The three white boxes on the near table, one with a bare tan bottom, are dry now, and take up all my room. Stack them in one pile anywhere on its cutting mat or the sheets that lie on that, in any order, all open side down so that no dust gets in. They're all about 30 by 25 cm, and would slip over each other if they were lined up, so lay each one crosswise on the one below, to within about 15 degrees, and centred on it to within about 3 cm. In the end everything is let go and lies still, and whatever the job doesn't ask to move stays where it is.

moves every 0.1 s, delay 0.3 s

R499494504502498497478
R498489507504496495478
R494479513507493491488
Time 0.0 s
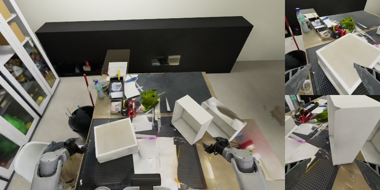C547 R596731364470560574592498539082e609694239 L396729364530557577593501463083e388705239

R493472518508491488500
R491467522509491487500
R490466524510492486500
R487470530511493486500
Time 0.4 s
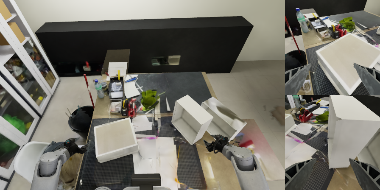C547 R596727367471558576590489543061e610694240 L396729364530557577593501463083e388705239

R482474534511493486500
R478484534510493488500
R477491532509494489500
R480498526506496492500
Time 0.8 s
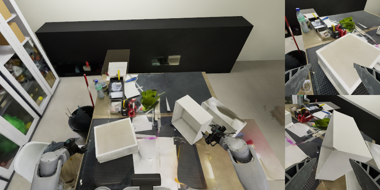C547 R591713378474552581578463549061e613692249 L396729364530557577593501463083e388705239

R479502525507496491500
R478506527508496489500
R480507519505496492500
R479508517506496491500
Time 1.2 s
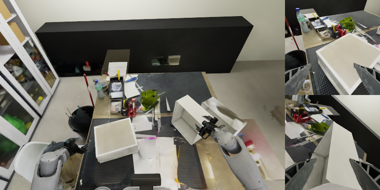C547 R584709389475546585569447549061e616690258 L396729364530557577593501463083e388705239

R480509520509497488500
R481510512505497492500
R483509508505497491500
R485507510509498488500
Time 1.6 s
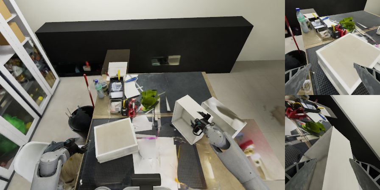C547 R578711400479538590557430543061e618688268 L396729364530557577593501463083e388705239

R485509505505498492500
R487509503505499492500
R490506504509500488500
R489508501505499492500
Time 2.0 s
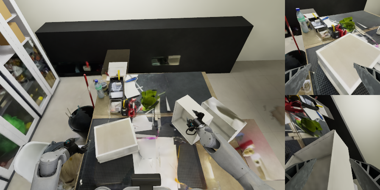C547 R573713404482531593545418536061e618687273 L396729364530557577593501463083e388705239

R491507499505500492500
R494504499509501487500
R492507495509501486500
R494507494509502487500
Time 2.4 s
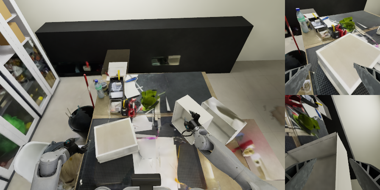C547 R570714406487523596534410527061e618687277 L396729364530557577593501463083e388705239

R495506493508502489500
R496505493506501490500
R496504494506501491500
R497503496504501495500
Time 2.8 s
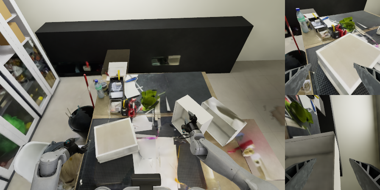C547 R569715404494510599515402511061e617688279 L396729364530557577593501463083e388705239

R496504496502501496500
R498501495504501494500
R497502496503500496500
R498503498
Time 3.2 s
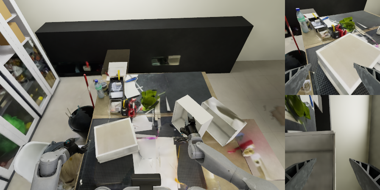C547 R569716403497503600505400503061e617688280 L396729364530557577593501463083e388705239

R497501499
R498501500
R498501500
hold
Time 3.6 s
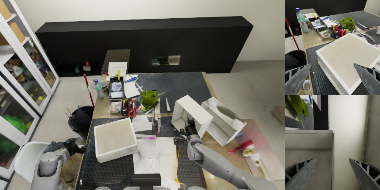C547 R569716402498500600500400500061e617688280 L396729364530557577593501463083e388705239

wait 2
R505500509500503500487
R510500517500506500487
R514499523500507500481
R514497524500507500486
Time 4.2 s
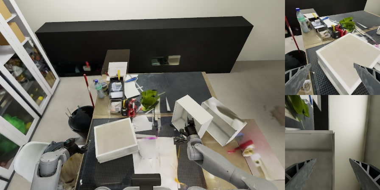C547 R569716402499500600500400500058e617688281 L396729364530557577593501463083e388705239

R513496520501506500486
R510496516501504499492
R508498511500503499493
R507499509500503500500
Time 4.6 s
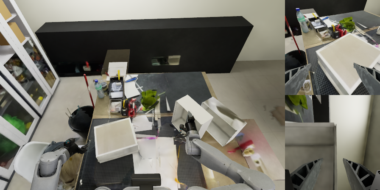C547 R573717409507501600501400501037e616689288 L396729364530557577593501463083e388705239

R505499505501502500472
R504498503501501500473
R504500502500501500487
R504499502
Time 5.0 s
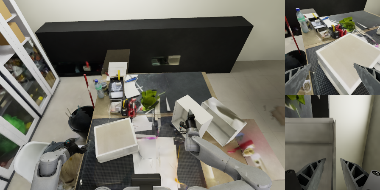C547 R575716413511501599500400501027e615689292 L396729364530557577593501463083e388705239

R504499501
R504499501
R503496501
R502492501
R500486499
R498480498
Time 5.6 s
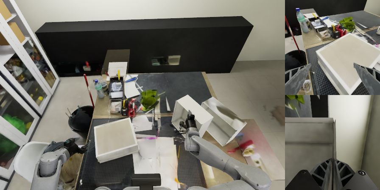C547 R575716414511500599500400500003e615689292 L396729364530557577593501463083e388705239

R494477497
R493478497
R494486497
R496492498
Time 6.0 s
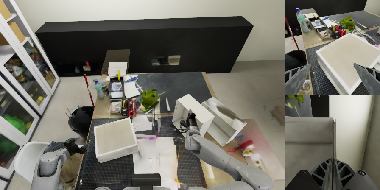C547 R576713414512502599500400502003e615688291 L396729364530557577593501463083e388705239

R497495499
R497495499
R497496499
R497496499
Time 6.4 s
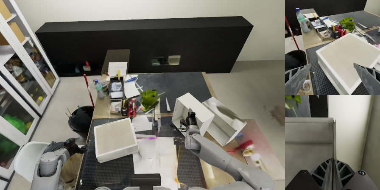C547 R575709413512501599500400501003e615687291 L396729364530557577593501463083e388705239

R498496500
R499497500
hold
hold
hold
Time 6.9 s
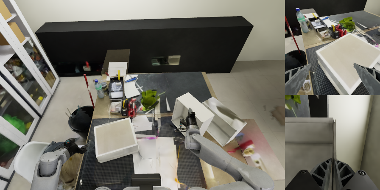C547 R575708413512500599500400500003e615687291 L396729364530557577593501463083e388705239

hold
R496500497500498500498 L509502503500503500500
R493500494500496500498 L517504507501507501500
R489502491499494500498 L527507510501511502500
R487504489499493500498 L532509512501513502500
R489503491499494500498 L527508510501510501500
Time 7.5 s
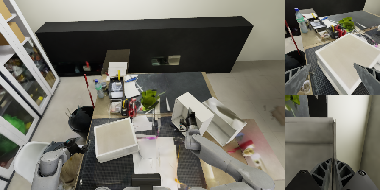C547 R573707412510499600500400499003e616687290 L398729365531557576592501461083e387705240

R488503490499493500498 L526508510500510501500
R485502487499491500498 L530508512501512502500
R487503488499493501498 L527507510501511502500
R488503489499493501498 L527508509501511501495
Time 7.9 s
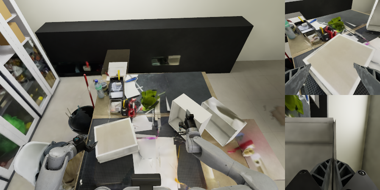C547 R568708409500500600500400500003e616687286 L410732369542556571585504447083e384702246

R484503487500491500498 L530509512501512502495
R488504488499493500498 L526508510500510502500
R488505488499493500498 L527507510501510502500
R484504487499491500498 L530509512501512502500
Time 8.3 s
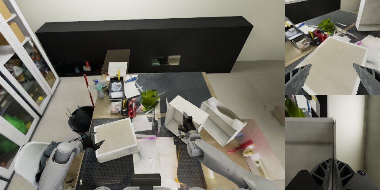C547 R562708404489500599500400500003e617688281 L420734373550556566576507436081e381699253

R486505489499493500498 L526508509500511501500
R487505489499493500498 L526509510500510502500
R484505486499491500498 L530510511501512502500
R487504488498493500498 L526509509501511502500
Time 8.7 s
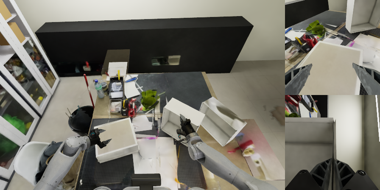C547 R555708399476499597500400499003e618688277 L433738378560556557563510423079e378692266

R487505489498493500498 L525510509500510502495
R484504487499491500498 L530510511500512502495
R487504489499493500498 L526509509500511502500
R487505489499493500498 L526510509501511502500
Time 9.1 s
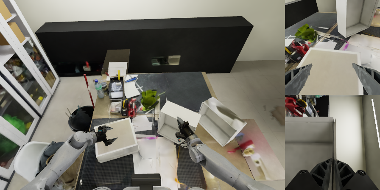C547 R550708395467500594500400500003e618688274 L442740382566556550552513416079e377686278

R483506486499491500498 L530511511501512502500
R486506488499493501498 L526510508500510502500
R486506488499493501498 L526509509501510502500
R483507487499491500498 L530509511501512502500
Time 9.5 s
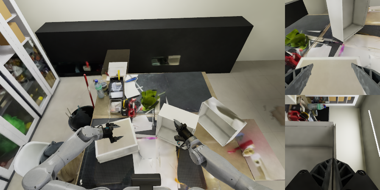C547 R543709389454500589499400499003e618688272 L455743387573557538536516408074e381680294

R486506489499492500498 L527508510501511502500e522488535
R491508492499494500498 L527508510501511502495e525489535
R493511493499496500498 L529510512501512503495
R496512496499497500498 L526508510501510502500
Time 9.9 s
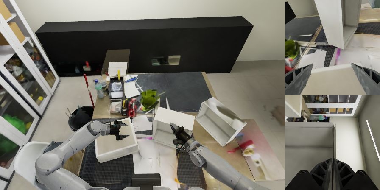C547 R536710384444500583500400499003e618688271 L466747391577558527521518404074e388677309

R498511499 L527508510501510502500
R501511501 L530509512501512502500e536499532
R502510501 L528507510501510502500e535497528
R503508502 L522509508501509503500
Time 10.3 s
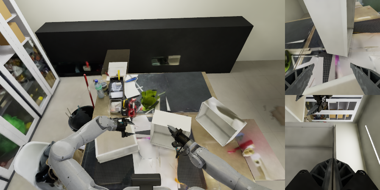C547 R533713381439499579500400499003e618688271 L477750395579560516506520402070e398675322

R503506502 L520508508501509502500
R502505502 L520507508501507501500
R502505502 L517505506501506500500
R502505502 L513504504500505500500e523498511
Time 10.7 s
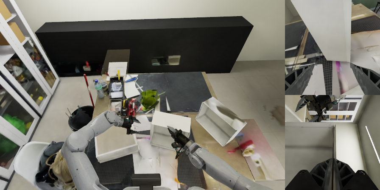C547 R532715381438499579500400499003e618688272 L486752399579561507492521403070e409675331

R503504502499501500524 L510503504500504501500e522495509
R502504501499501500524 L506504503501503503500
R502504501499501500517 L506502503501502501500
R502504501 L505502502500502500500
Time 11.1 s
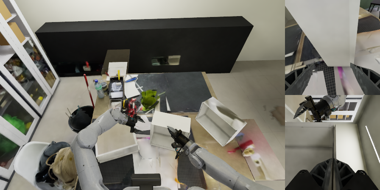C547 R532715381438499579500400499006e618688273 L494754401579561500483522404070e419677337

R501504501 L505502502500502500500
R501503501 L506501502501502500500e514497504
R501503500 L506501501500502500500e515496505
R501502500 L502503501
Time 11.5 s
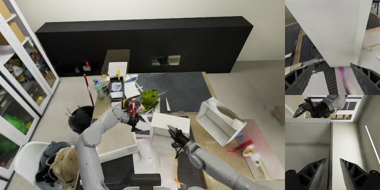C547 R533715381439499579500400499025e618688273 L495755402578563498480522405070e423678339

hold
hold
hold
hold
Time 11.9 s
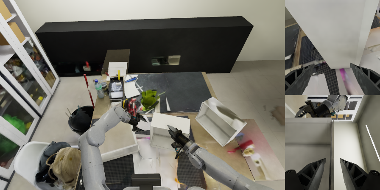C547 R533716381439500579500400500025e618688273 L497755403578562496478522405070e428677340

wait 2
R506501491
R512501482
R516501473
R518500469
R514500476
R517506481496500502495
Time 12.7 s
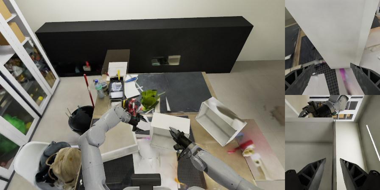C547 R536717377439500579499400500025e617688266 L497755403578563496478522405070e428677340

R519513480493498504495
R522514484493499503500
R526518489490499503500
R527521490487499504500
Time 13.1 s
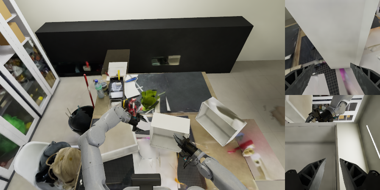C547 R542718368438501579501400502024e615687254 L497755403578563496478522405070e428677340

R524517493490500503500
R523518493489500503493
R525521493486499504493
R520515495490500502500
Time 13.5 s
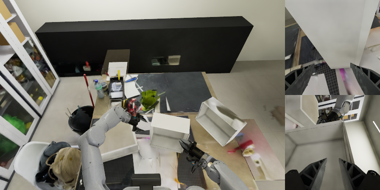C547 R552726362435510576507402519022e613685246 L497755403578563496478522405070e428677340

R520514497489500502495
R522517497485500504495
R525519503483501503494
R521518506483501503500
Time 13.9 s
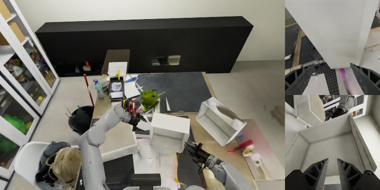C547 R560733360435519573510406534015e612683245 L497755403578563496478522405070e428677340

R516516514483500503492
R513516520483500503495
R510516527484499503500
R509516529485499503500
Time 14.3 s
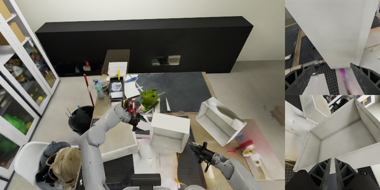C547 R570742361434535567517420558003e614682250 L497755403578563496478522405070e428677340

R505510523491499502500
R503508520493499501500
R505509519492499502500
R504507519493499502500
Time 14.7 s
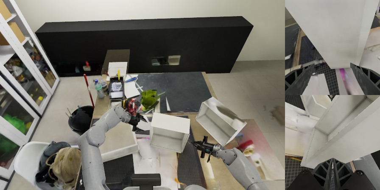C547 R575748370432546557520437575000e617684264 L497755403578563496478522405070e428677340

R503506516494499501500
R502504513496499501500
R502502511497499501500
R501501509498500501500
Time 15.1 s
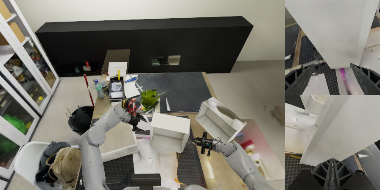C547 R577753376431551551521447582000e618687273 L497755403578563496478522405070e428677340

R501500508498500501500
R501501506
R501501507499500500500
R500501506498500500500
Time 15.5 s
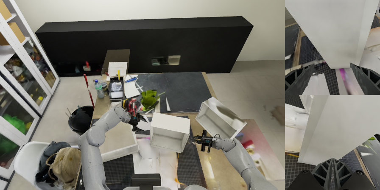C547 R579754380430553548522452585000e617689279 L497755403578563496478522405070e428677340

R500500506
R500499505499499501500
R499498503
R499497502
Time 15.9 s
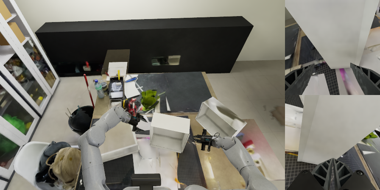C547 R579756381430554546522454586000e617689281 L497755403578563496478522405070e428677340

R499497502
R499497502
R499498501
R499498501
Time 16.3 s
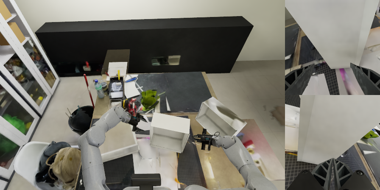C547 R580756382429554545522456587000e617690283 L497755403578563496478522405070e428677340

hold
hold
hold
hold
R494500501 L509500495500501500490
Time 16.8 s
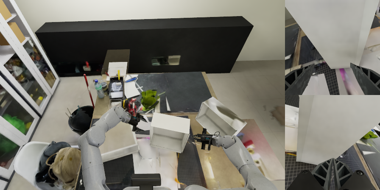C547 R580755382429554545522455587000e617690283 L497755403578563496478522405070e428677340

R490501502 L517501489500501500490
R483500502 L521500489500501500494
R479500503 L519499492
R481500503 L516499496e512491502
R484500502 L513499497e512491501
R488500501 L508501498
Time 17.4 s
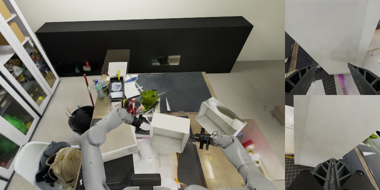C547 R576755384429554546522455587000e617690283 L504756400578562495477522405060e429675340

R490500501 L506500498
R493500501 L505500499
R492500500 L505499499
R492496500 L505496498
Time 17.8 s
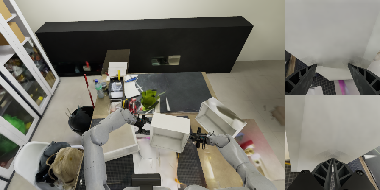C547 R571755385429554546522455587000e617690284 L508755399578562495476522405060e433673341

R492493499 L504493498e506490499
R492485499 L503486498e505485498
R491479499 L502480498
R489474500 L500475499
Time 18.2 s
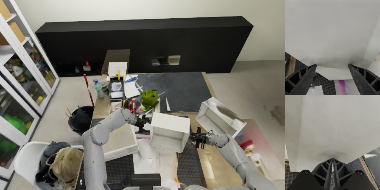C547 R571755385430555546523455587000e617690284 L508755399578563496477522405060e433672341

R487473500 L498474498
R487477500 L499478498
R489482499 L500482498
R491489499 L502489498
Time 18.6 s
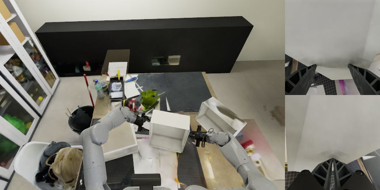C547 R570750385430555546522456587000e617689283 L507750399577563496477522405060e434668340

R493494499 L504494498
R494497499 L505497498
R494497499 L505497498
R494497499 L505496498
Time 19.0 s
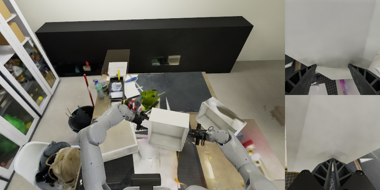C547 R568744385430555546522455587000e617688281 L505744399577563496477522405060e432664338

R494497499 L505496498
R494497499 L505497498
R494497499 L505497498
R490496501 L508495497
R486495502502499501500 L511493497501500499500
R483489504505498501500 L507488498504500499500
R480485503507496501500 L504482498506501499500
R476477505510495502500 L499473500509501498500
R473472507513495502500 L496467501512500497500
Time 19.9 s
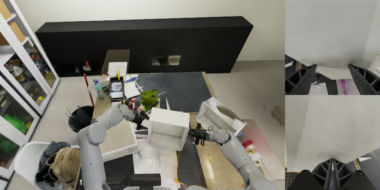C547 R568744386431555548523454586000e617688281 L505743399577564498478523405060e431663337

R467466510516494502500 L490461501515500498500
R463464510518494502500 L486457501517499498500
R459465511519493502500 L481458501517499498500
R455469509519492501500 L477462499517499498500
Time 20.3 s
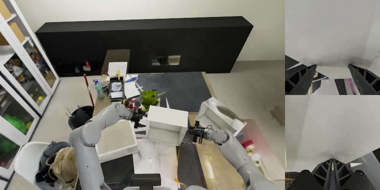C547 R564738389431549553522445580000e617688281 L501736401576564507480534408060e428656333

R453474507517493501500 L476470497516499498500e471486471
R453478505515493502500 L476475495515499498500e471492472
R460484502512493502500 L483482494510499498500
R459488500511493501500 L482486492510500498500
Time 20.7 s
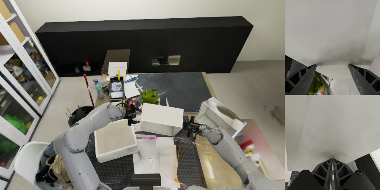C547 R554726396429535560518426565000e617688283 L491722404575561526483556419060e419645323

R454490500512493501500 L477488492512500498500
R455491499511493501500 L478490492510499498500
R455494498511493501500 L478493491510499498500
R452495498512493501500 L475496490512499498500
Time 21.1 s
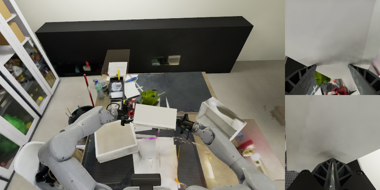C547 R543720400426524563515415550000e616689288 L479715404574554540486570430060e410642313

R451496497511493501500 L475497490510499498500e470517475
R451498496510492501500 L475499489510499498500e470521475
R450499495511492501500 L474500489512499497500
R453499496511493501500 L477503487510499497500
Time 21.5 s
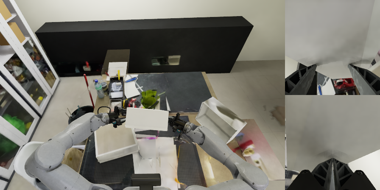C547 R528718403423513563511406533000e613691296 L464713403572545553489582444060e399645303

R454501495511493501500 L477505487510499497500
R453502495512492500500 L477506486511499497500
R454503494511492500500 L478507487510499497500
R455503494511493501500 L479508487511499497500e481536474
